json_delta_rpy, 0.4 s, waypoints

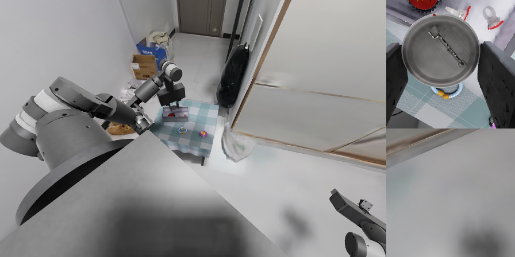R 626 -405 140, 76 -2 -65, -3 -100 1, 86. L 489 546 153, 6 4 -100, 94 -35 4, 42. Base. Head 42 56. Camera 129 52 792, 42 38 -83, 67 -74 0

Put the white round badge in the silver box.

{"right": {"position": {"x": 0.0, "y": 0.2, "z": 0.0}}, "left": {"position": {"x": 7.7, "y": 26.0, "z": -57.5}, "rotation": {"roll": 0.5, "pitch": -1.8, "yaw": -8.1}, "grip": 0.42}, "head": {"pan": -0.1, "tilt": 0.0}}
